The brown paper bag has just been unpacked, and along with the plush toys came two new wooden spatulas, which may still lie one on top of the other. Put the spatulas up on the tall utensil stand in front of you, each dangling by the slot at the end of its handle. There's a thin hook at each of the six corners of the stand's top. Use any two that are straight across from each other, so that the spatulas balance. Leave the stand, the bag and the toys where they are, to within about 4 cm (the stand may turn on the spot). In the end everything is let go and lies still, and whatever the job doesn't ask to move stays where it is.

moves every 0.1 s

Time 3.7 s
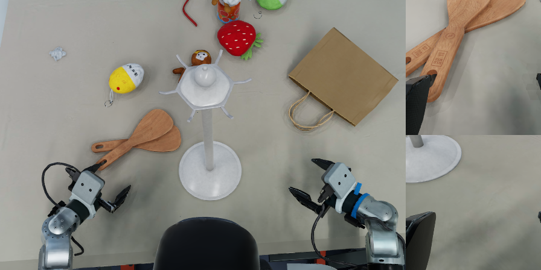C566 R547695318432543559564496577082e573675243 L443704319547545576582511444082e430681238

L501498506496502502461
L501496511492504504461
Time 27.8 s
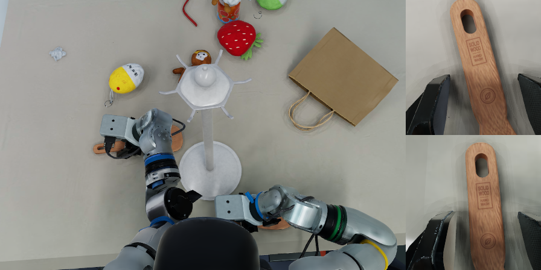C566 R503711294441580491488502599050e571672277 L442711338439579505508500600053e477672293

R500501499500500500460 L498500500499499500460
R500501499500500500460 L496500500499499500460
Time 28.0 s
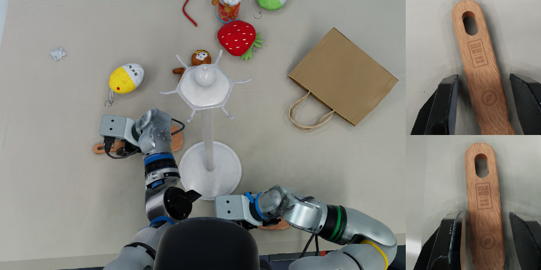C566 R503711294441580492488502599031e571672277 L442711338439579504508500600034e477672293

R500501499499500500464 L497500500500500500461
R500501499499500500475 L499500500501500500473
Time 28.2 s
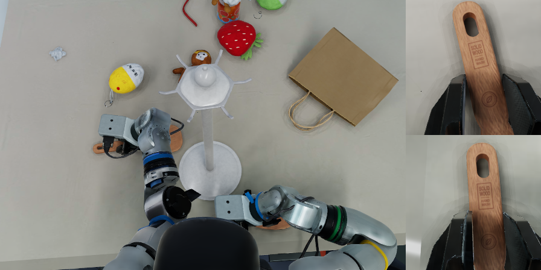C566 R503711294441580492488502599026e571672277 L441711338439579505508500600028e477672293

R504478501499500500475 L498477504500500500473
R509456502500500500475 L497455508500500500473
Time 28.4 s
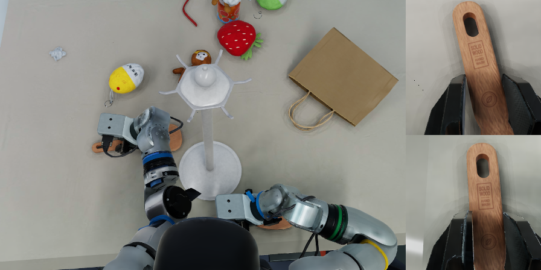C566 R504708295442581491488502599026e571671278 L441708339439579505508500600028e477671294

R506459502 L496461507
R503479500 L496481503
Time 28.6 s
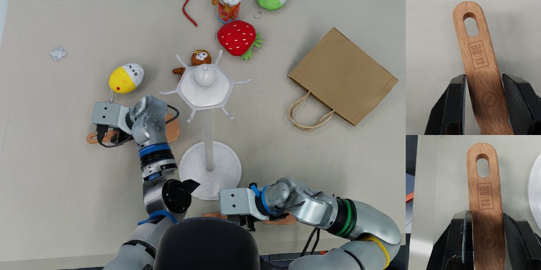C566 R505701295441581492488502599026e572669280 L440701340439579505508500600028e477668295

R500495500 L499496500e503495502
R500497501 L500497501e503495501
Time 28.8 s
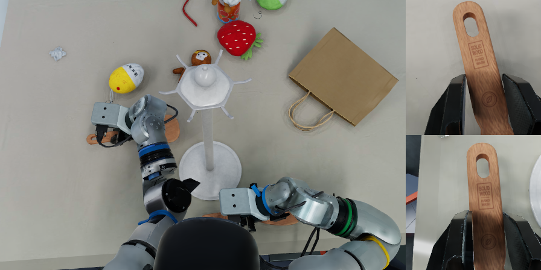C566 R505701294441581491488502599026e572669280 L441701340439579504508500600028e477667296

R500498502 L499497501
R500498502 L499497501
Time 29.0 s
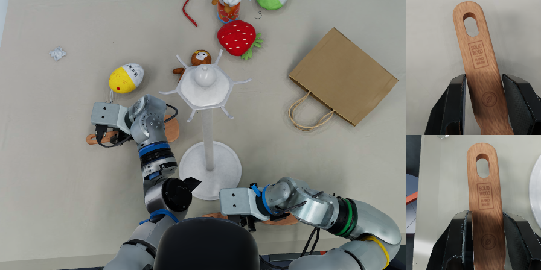C566 R505701295441580491488502599026e572668280 L440701340439579504507500600028e477667296

R500498502 L500497501
R500499501 L500497501
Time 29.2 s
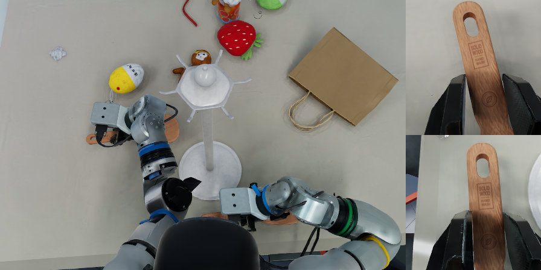C566 R505700295441580491488502599026e572668280 L440701340439579504507500600028e477667296

L500497501
hold
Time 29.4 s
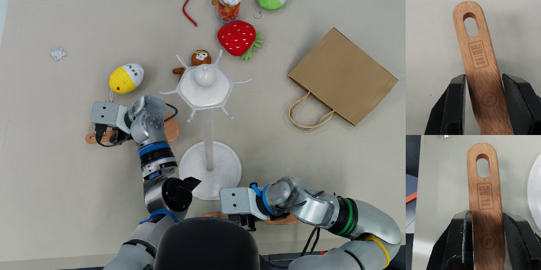C566 R505700295441580491488502599026e572668280 L440700340439579505508500600028e477667296

hold
hold
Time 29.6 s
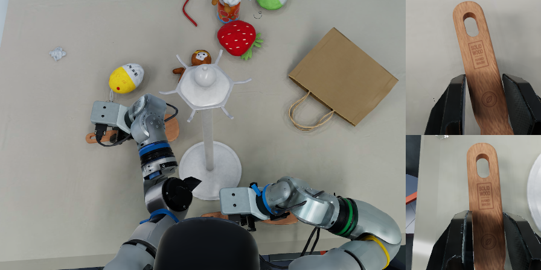C566 R505700295441580491488502599026e572668280 L440700340439579505508500600028e478667296

hold
R501496502499500502490 L501497502503504500490
R502492504499500505490 L501493504507508500490
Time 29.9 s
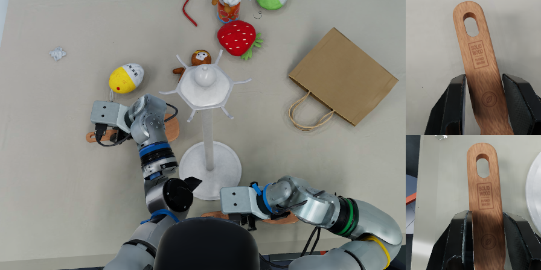C566 R505700295440580491488502599026e572668279 L441699341439579508510498599028e478667295

R503487506498500508490 L500487506512512502490
R503484507498499511490 L499483508515514502490
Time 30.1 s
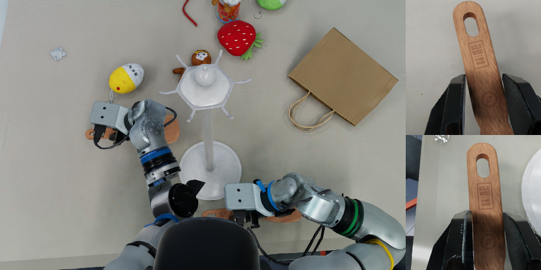C566 R506698296437577490488503599026e574667278 L440698342439577517517492598028e480669293

R503481508499499512490 L500481510516516502490e511510489
R504480509499499513490 L501480510517517502490e508509490
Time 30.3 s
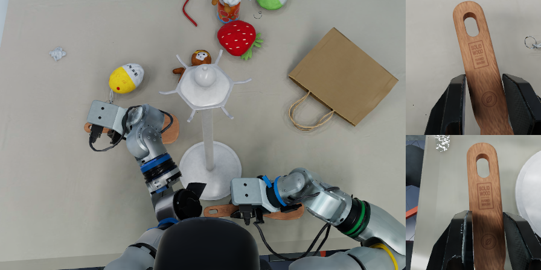C566 R507695298431572489488504599026e576666275 L441695344441574531527481594028e482671291

R503479509499499513490 L500481508516516503490
R504480510499499512490 L499481507516516503490
